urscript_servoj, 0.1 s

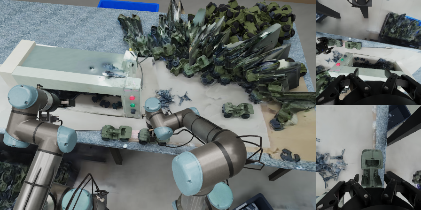R joints 110 -83 124 -132 -90 -63, 377 -31 67, 0 0 -100, -99 13 0, 85. L joints 73 -127 113 -103 -83 -15, 368 365 415, 47 -1 -89, 1 100 0, 88. Camera -202 -26 1269, 54 -3 -84, -5 -100 0
servoj([1.9120, -1.4467, 2.1720, -2.2995, -1.5707, -1.1048]) # right
rq_move(8) # right
servoj([1.2752, -2.2166, 1.9718, -1.7953, -1.4445, -0.2595]) # left
rq_move(0) # left

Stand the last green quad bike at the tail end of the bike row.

servoj([1.9114, -1.4980, 2.1370, -2.2150, -1.5707, -1.1057]) # right
rq_move(1) # right
